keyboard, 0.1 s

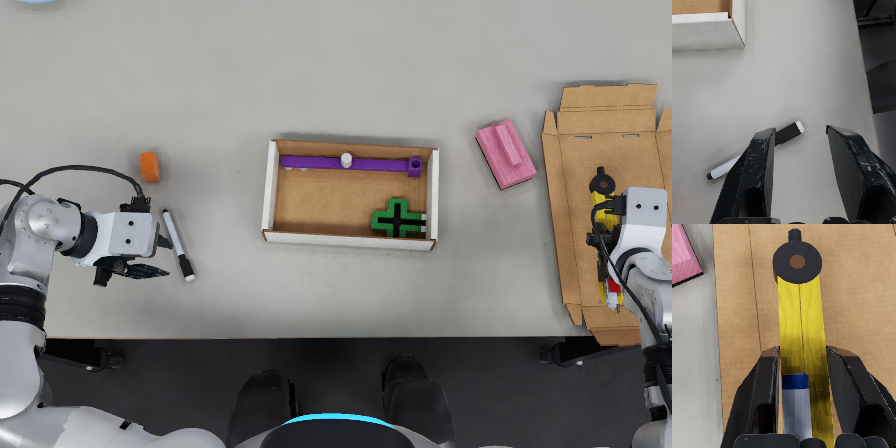R 360 879 253, 6 76 64, 100 -1 -8, 26. L -215 837 202, 61 79 -4, -7 1 -100, 30. Camera 938, 0 96 28, 100 0 0

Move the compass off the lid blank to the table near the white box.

R> a11 s7 e2 x26 L> x1
